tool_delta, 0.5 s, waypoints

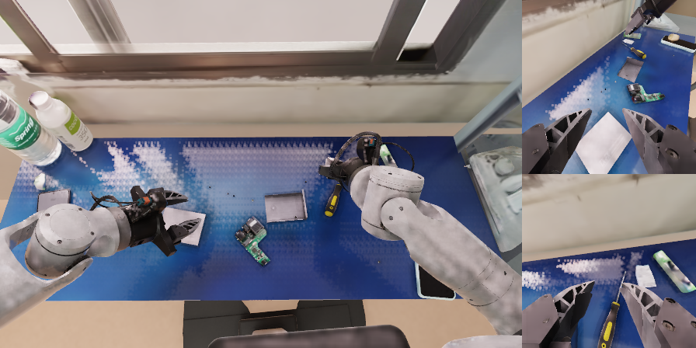R 182 715 304, -7 80 60, 98 15 -9, 45. L -148 693 195, 59 71 39, 55 0 -83, 48. Camera 794, 0 93 37, 100 0 0

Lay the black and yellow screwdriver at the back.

R429496478466474525501 L500500500500500500499
